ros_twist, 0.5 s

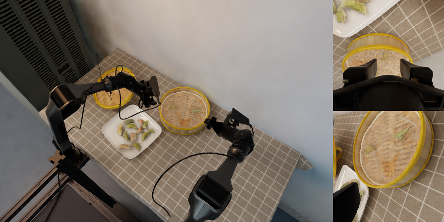R 455 -173 187, 33 64 -69, 29 -77 -57, 75. L 432 148 146, 42 -29 -86, 67 74 7, 44. Camera -40 -284 1061, 42 31 -85, 59 -81 0

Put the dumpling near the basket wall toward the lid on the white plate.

right_twist: {linear: {x: 0.000, y: 0.000, z: 0.001}, angular: {x: -0.01, y: 0.00, z: 0.01}}
right_gripper: {position: 0.075}
left_twist: {linear: {x: 0.074, y: -0.060, z: -0.032}, angular: {x: 0.00, y: 0.01, z: -0.24}}
left_gripper: {position: 0.045}
